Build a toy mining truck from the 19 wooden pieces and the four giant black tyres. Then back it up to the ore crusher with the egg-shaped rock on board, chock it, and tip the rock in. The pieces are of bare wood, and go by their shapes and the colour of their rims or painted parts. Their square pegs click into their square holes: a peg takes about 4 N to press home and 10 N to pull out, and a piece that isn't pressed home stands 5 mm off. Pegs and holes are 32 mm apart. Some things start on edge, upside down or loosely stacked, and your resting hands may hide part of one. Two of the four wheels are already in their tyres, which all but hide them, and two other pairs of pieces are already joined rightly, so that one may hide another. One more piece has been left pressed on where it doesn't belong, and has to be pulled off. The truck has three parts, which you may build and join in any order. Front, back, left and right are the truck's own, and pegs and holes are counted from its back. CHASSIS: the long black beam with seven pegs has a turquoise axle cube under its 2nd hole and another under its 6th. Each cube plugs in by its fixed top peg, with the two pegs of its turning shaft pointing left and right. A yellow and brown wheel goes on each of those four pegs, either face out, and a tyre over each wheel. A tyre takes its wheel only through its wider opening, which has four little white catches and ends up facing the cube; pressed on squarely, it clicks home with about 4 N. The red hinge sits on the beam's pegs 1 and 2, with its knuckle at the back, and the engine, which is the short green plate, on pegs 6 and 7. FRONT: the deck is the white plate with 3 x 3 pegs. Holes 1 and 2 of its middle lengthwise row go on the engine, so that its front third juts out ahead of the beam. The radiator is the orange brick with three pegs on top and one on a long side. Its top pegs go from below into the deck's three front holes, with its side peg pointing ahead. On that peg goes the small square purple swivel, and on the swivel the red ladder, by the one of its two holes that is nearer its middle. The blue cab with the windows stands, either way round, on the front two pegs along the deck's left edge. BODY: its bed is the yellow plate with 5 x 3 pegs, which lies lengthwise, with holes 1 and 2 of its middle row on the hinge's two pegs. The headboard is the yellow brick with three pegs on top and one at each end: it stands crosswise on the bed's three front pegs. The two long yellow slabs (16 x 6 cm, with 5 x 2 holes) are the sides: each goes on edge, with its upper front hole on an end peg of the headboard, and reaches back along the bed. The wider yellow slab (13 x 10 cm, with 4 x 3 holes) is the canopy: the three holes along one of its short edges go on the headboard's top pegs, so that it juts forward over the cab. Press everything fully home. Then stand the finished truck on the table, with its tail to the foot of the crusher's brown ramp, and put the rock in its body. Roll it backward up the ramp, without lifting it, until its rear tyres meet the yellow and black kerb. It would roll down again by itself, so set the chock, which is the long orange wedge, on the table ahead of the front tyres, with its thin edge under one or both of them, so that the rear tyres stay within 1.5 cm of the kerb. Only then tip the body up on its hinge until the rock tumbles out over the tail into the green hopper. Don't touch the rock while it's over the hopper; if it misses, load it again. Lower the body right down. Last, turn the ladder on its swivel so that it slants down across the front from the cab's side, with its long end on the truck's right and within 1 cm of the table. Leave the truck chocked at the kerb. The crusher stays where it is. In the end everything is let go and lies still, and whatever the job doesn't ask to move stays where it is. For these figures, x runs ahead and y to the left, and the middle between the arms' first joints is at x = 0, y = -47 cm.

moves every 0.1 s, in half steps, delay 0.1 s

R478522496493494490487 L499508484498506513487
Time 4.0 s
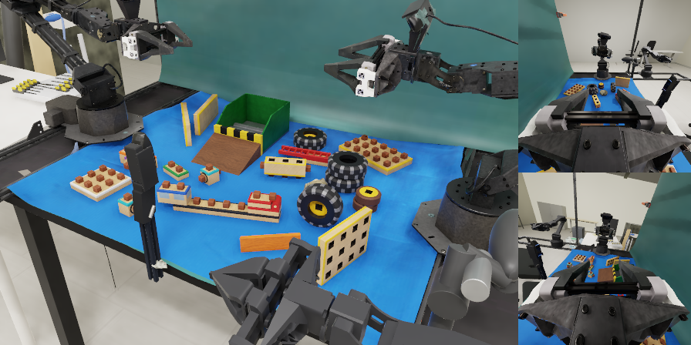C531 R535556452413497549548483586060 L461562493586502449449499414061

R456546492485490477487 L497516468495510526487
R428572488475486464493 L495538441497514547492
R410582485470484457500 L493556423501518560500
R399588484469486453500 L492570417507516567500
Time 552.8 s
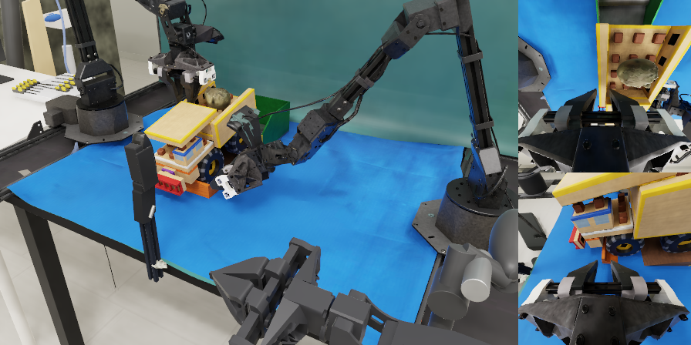C531 R477623453423551539547503588024 L460596489503600506586500449026

L497506503
L499506502
hold
hold
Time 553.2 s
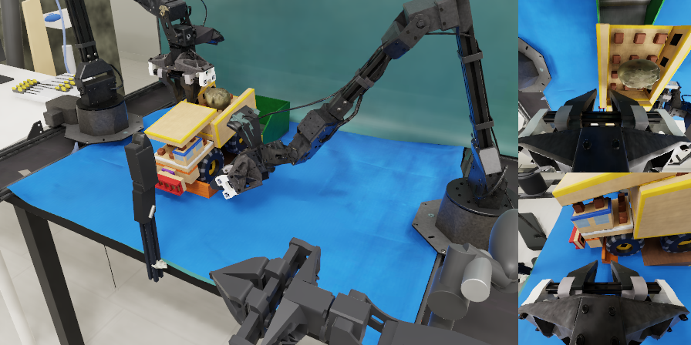C531 R477623453423551539547503588024 L460597489503600506586501449026

hold
L500500500500500500474
L500500500500500500474
L500500500500500500487
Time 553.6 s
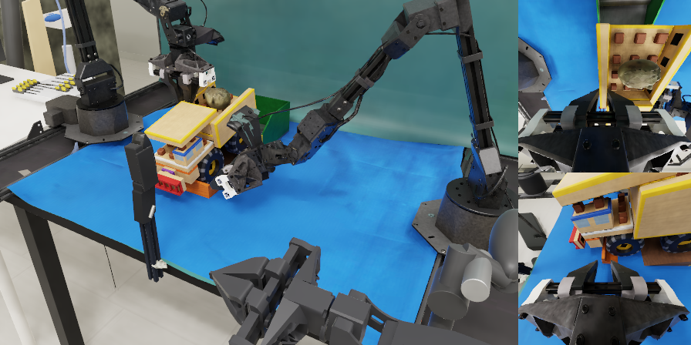C531 R477623453423551539547503588024 L460597490503600506586501449015

L500500500500500500487
L500500500500500500487
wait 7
L501494502497500503490
L502488506493500504490
L504482507486500508490
L506474507482498510490
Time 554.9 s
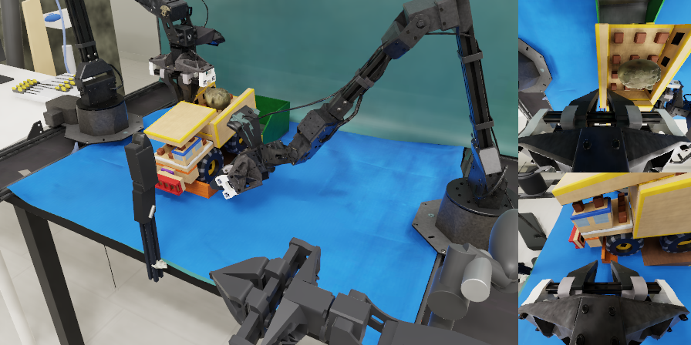C531 R477623453423551539547503588024 L459596490498600502584503447015

L511464509476494511490
L514460512474494510490
L515458514474492510490
L515458516474492510490
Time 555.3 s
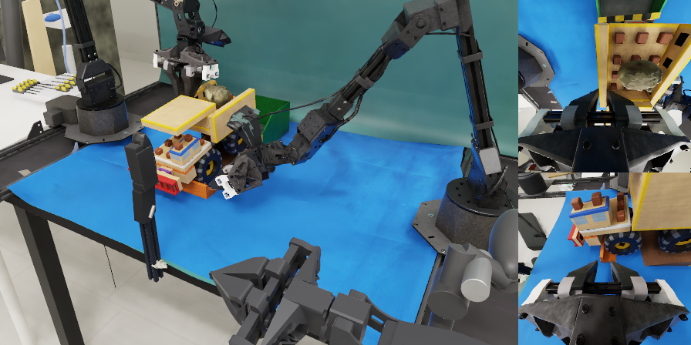C531 R477623453423551539547503588024 L459593490490599490584503446015

L518456518474492510490
L518458520474492512490
L518458520472494512490
L518462520472494512490
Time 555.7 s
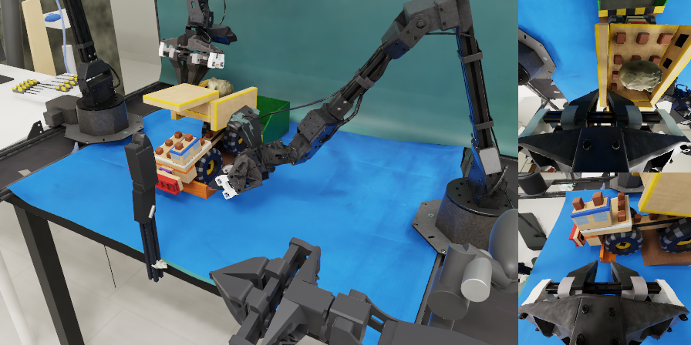C531 R477623453423551539547503588024 L460588493481595476584503447015

L517472514483494505490
L514480511492494500490
L512486507497494497490
L512486507497494497490
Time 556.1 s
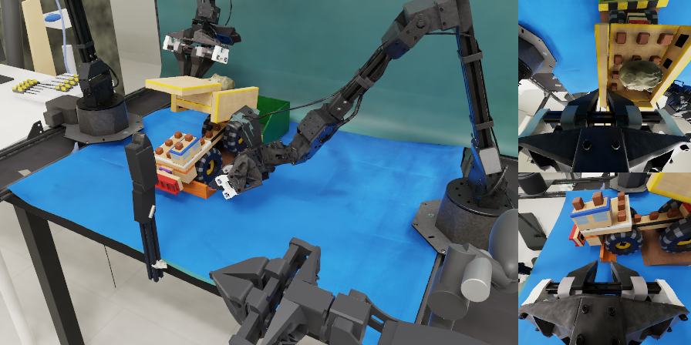C531 R477623453423551539547503588024 L461586493478593469585503447015

L512486507497494497490
L512486507497494497490
L511488507
L508490506
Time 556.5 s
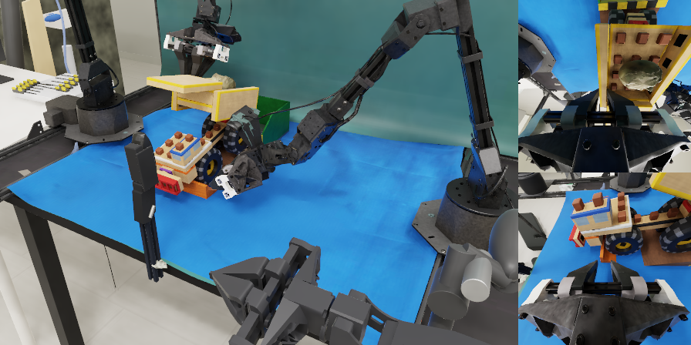C531 R477623453423551539547503588024 L462585494478592468585502448015

L507492504
L506496505
L503498503
hold
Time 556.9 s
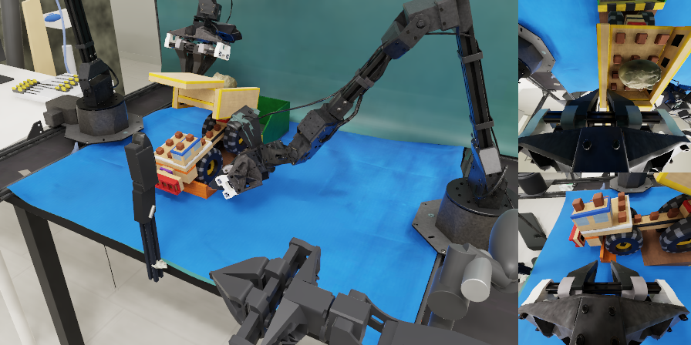C531 R477623453423551539547503588024 L462585494479592467586501449015

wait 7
L501496504497500503490
L502492506492500507490
L505486509484500511490
L507486508481500512490
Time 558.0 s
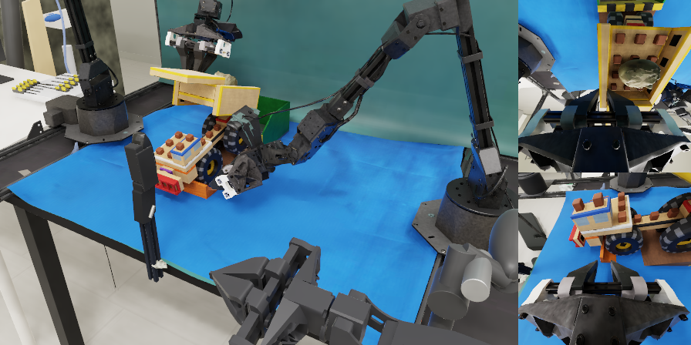C531 R477623453423551539547503588024 L463583495478590463586500449015

L507486508481500514490
L507488508481502514490
L507488508479502515490
L506488507479502515490
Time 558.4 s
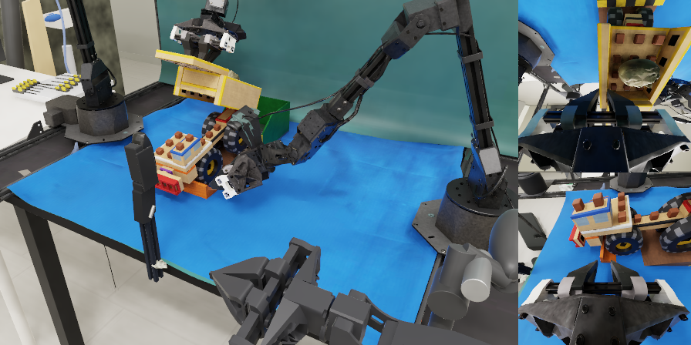C531 R477623453423551539547503588024 L464580498472583452586500449015

L507488508480502516490
L507488508478502517490
L507490510477502515490
L507490508477502515490
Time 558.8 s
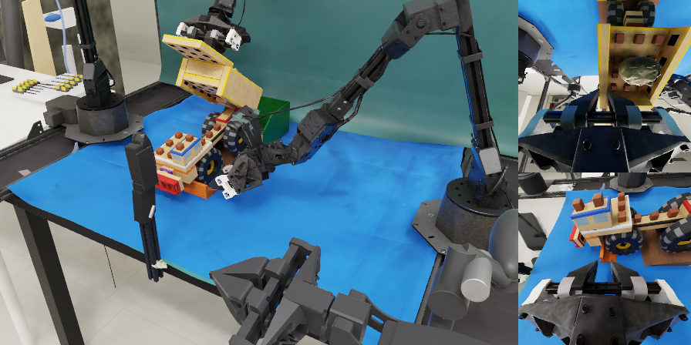C531 R477623453423551539547503588024 L466578501466575443586500449015

L507490508479502515490
L507490508479502515490
L504494505483502511490
L504494505484502511490
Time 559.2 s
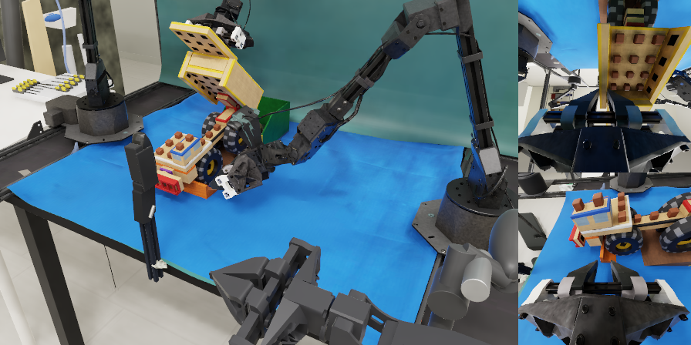C531 R477622453423551539547503588024 L467576503463568437586500449015

L505494503484502511490
L506494505484502511490
L502496501486502510490
L502496499488502510490
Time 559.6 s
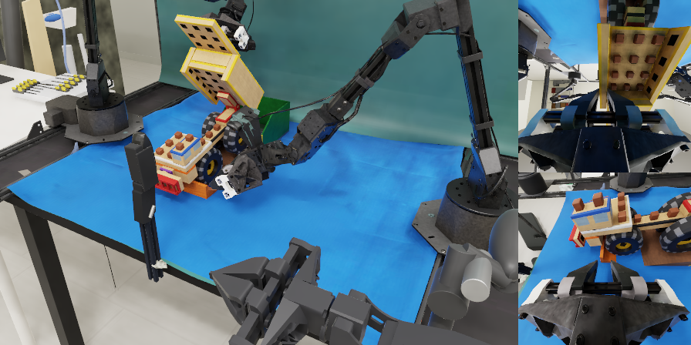C531 R477622453423551539547503588024 L468575505460562432586500450015

L499496498492502507490
L498498494493504506490
L498498494495504504490
L498498492495502504490
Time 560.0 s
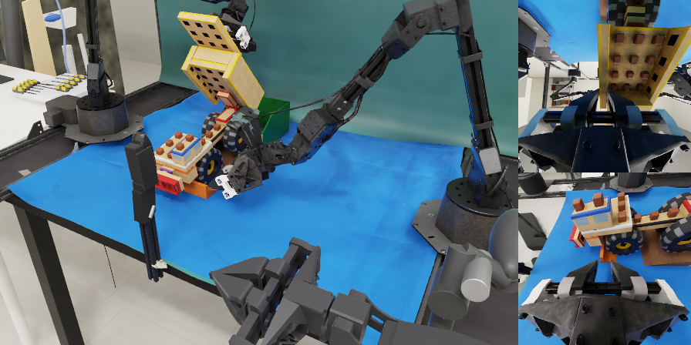C531 R477622453423551539547503588024 L469575505460561431586501450015

L498498492495502504490
L498498492
L496500493
L496500493
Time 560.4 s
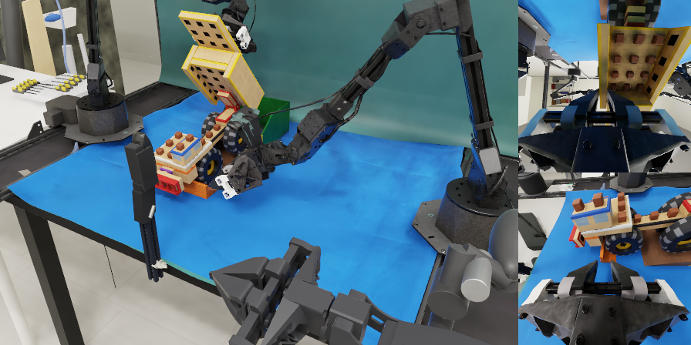C531 R477622453423551539547503588024 L469575505459559431586501450015

L496498493
L496498493
L498500494
L498500494
L498500494
L496498495
L497500497
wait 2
L496504493506502498490
L493506490511502495490
L489510483519502488490
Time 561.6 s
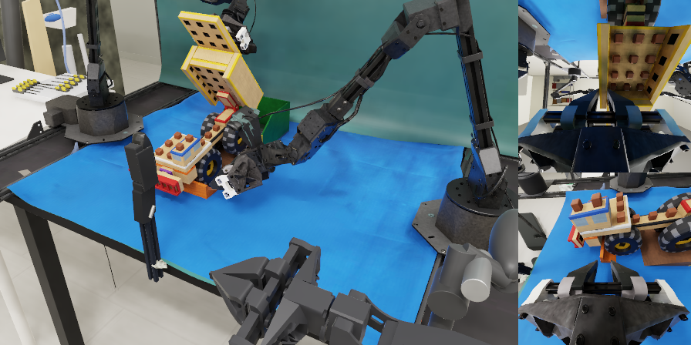C531 R477622453423551539547503588024 L468576503459561433586501449015

L488514481526500484490
L487518477532500480490
L487520477535500477490
L485524477537500478490
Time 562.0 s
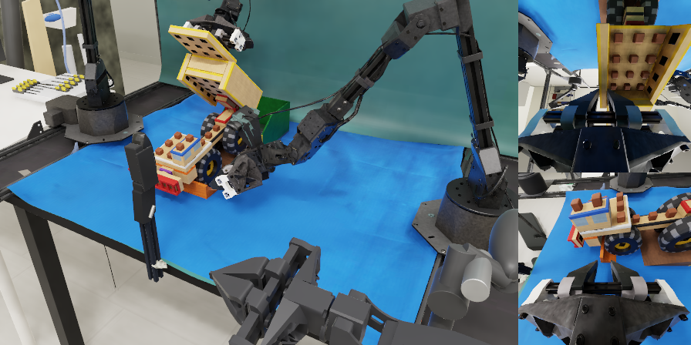C531 R477622453423551539547503588024 L466578500465574443586501448015

L487526479537500476490
L488530481537500476490
L489530483537500476490
L491532484537500476490
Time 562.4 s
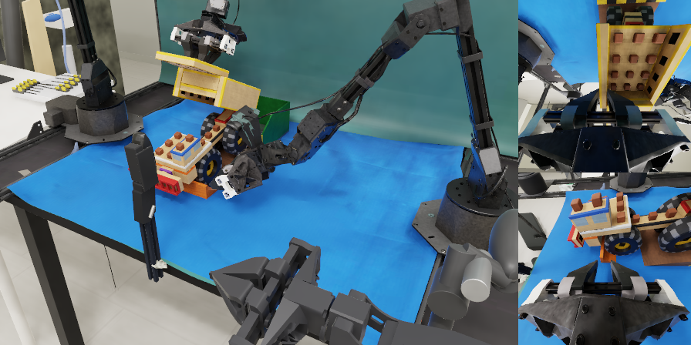C531 R477622453423551539547503588024 L463582495475588461586501448015

L492534486537500478490
L493536490535500479490
L495536491535500477490
L498536494533500478490
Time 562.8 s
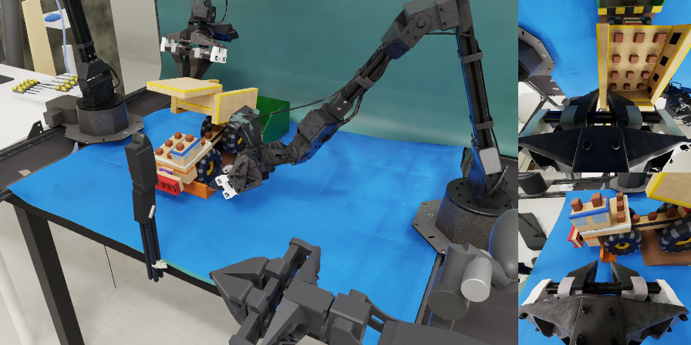C531 R477622453423551539547503588024 L461588492486597479586502448015

L499534496532500480490
L502522501523500485490
L505520503519500486490
L505518503517500487490
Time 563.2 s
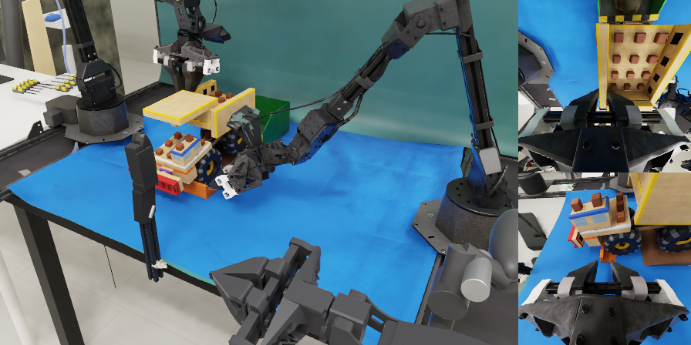C531 R477622453423551539547503588024 L459592490493600493586502448015

L505518503517500489490
L503518503517500489490
L505518503517500489490
L505516503512500492490
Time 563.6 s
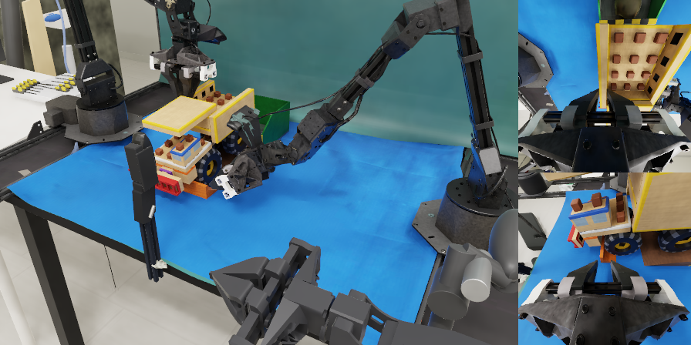C531 R477622453423551539547503588024 L459595489499600501586501449015

L507514502510500493490
L507514502510500493490
L507512502510500493490
L507508504507502496490
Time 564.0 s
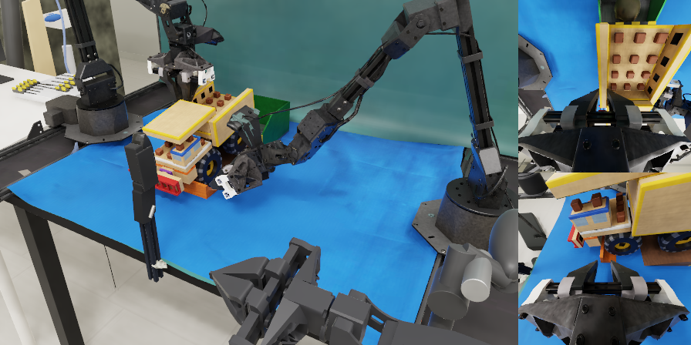C531 R477622453423551539547503588024 L459596489501600505586501449015

L507506504505502496490
L507504504
L507504504
L505504503
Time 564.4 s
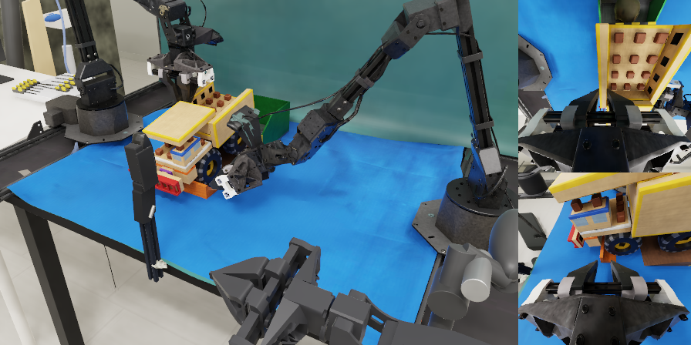C531 R477622453423551539547503588024 L459597489502600506586502449015

L507502504
L505502503
L505502503
L505502503
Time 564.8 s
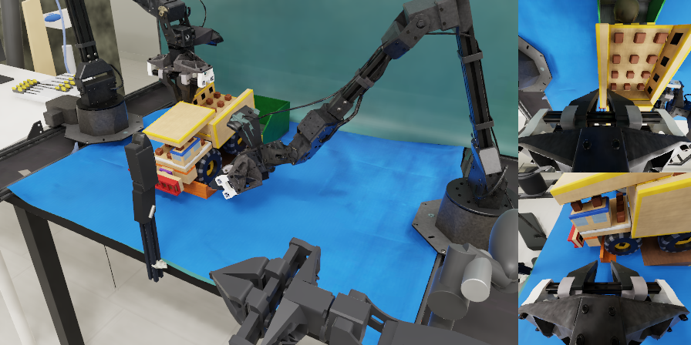C531 R477622453423551539547503588024 L459597489502600506586501449015

L505502503
L503502503
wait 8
L502502501500498500518
L502502501500498500518
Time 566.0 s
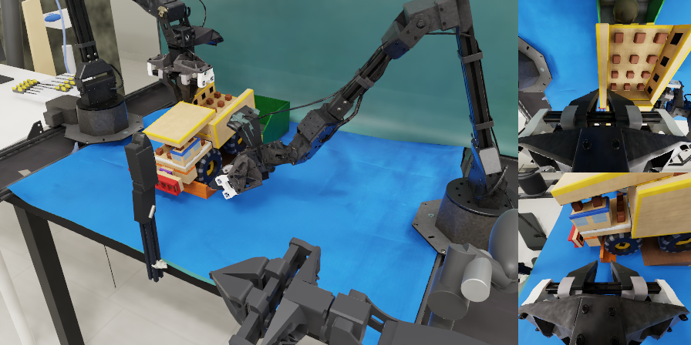C531 R477622453423551539547503588024 L459597489503600507586501448017

L501502502500498500514
L497498503
L497498503
L497498503
